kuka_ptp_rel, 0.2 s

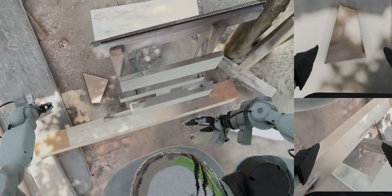R joints -134 20 58 126 -49 31 -14, 202 -206 331, 21 63 -75, 45 61 65, 86. L joints 14 -49 47 -48 -87 32 -8, 571 406 102, 34 0 -94, 2 -100 1, 91. Camera 122 25 1492, 22 -8 -97, -36 -93 0

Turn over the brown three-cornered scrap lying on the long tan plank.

R: GRIP(86.9)
L: PTP_REL {A1 -1.23, A2 -2.97, A3 4.40, A4 5.70, A5 -0.58, A6 -2.04, A7 3.42}
L: GRIP(92.2)
